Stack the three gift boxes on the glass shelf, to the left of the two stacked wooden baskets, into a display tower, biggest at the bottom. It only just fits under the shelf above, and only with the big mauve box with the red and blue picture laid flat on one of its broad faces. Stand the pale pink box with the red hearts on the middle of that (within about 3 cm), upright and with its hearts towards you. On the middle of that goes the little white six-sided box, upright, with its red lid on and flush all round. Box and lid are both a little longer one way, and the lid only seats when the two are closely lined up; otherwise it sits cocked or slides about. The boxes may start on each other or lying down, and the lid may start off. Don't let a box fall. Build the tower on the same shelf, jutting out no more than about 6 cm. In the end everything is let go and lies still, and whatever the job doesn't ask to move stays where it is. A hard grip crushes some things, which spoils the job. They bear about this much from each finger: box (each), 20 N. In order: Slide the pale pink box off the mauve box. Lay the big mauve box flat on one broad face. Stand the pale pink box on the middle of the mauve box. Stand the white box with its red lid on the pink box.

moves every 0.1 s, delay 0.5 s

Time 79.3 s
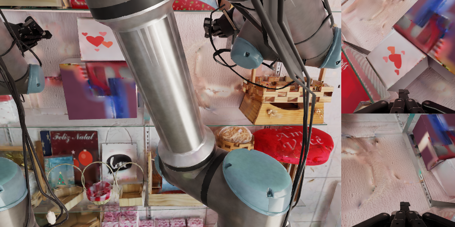C522 R533514467459529586410471467000 L405515457541501591438574527001

R478500512502497504500 L499501512498501492500
R478500512502497504500 L499501512497501492500
R479500511502497504500 L500501511497500493500
R479501511502496504500 L500502512497500493500
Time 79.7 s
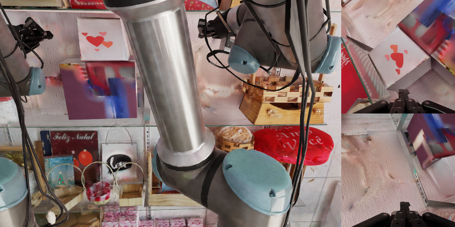C522 R528515470455526586412468464000 L405515459543498590445578528001

R479501511502496504500 L500502512496500492500
R478501512502496504500 L500502512496500492500
R479501511502497504500 L500502512496501492500
R479500512501497504500 L500502512496501493500
